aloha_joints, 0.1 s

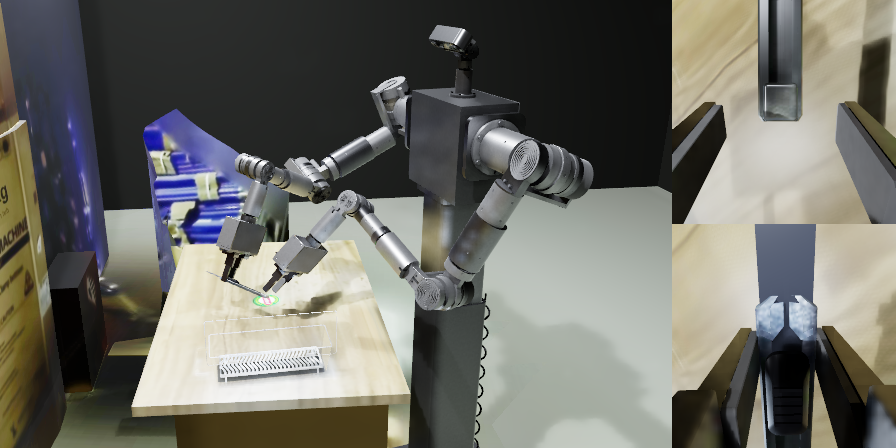R joints 156 -95 -122 -57 26 90 79, 639 -69 100, 42 18 -89, -63 -64 -43, 21. L joints -112 -105 156 -95 20 93 -11, 543 28 97, 65 -13 -75, -63 -64 -43, 43. Camera 942 1617 867, -32 -88 -34, -94 34 0
[-1.948, -1.832, 2.726, -1.661, 0.348, 1.625, -0.194, 0.54, 2.730, -1.656, -2.121, -0.991, 0.451, 1.568, 1.370, 0.26]

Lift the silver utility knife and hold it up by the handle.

[-1.952, -1.833, 2.725, -1.642, 0.346, 1.616, -0.193, 0.43, 2.730, -1.656, -2.121, -0.991, 0.451, 1.568, 1.370, 0.00]
